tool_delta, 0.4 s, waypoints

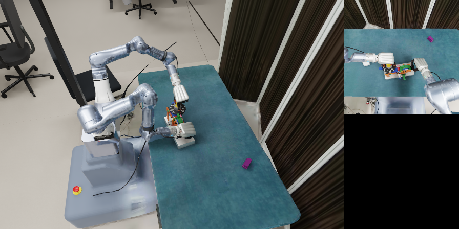R 57 1000 757, -26 70 66, 93 1 36, 0, tips -16 102 95, -37 108 127, -34 77 77, -48 82 64, -65 80 58. L 28 967 932, -16 99 -5, 29 0 -96, 60, tips -4 88 128, 11 136 149, 13 82 71, 32 78 72, 49 80 66. Camera 1142, -1 75 67, 100 1 0

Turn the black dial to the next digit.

R500500500500500500499t500500501i500499500m500500500 L501500504500500500507t500501499i500500500
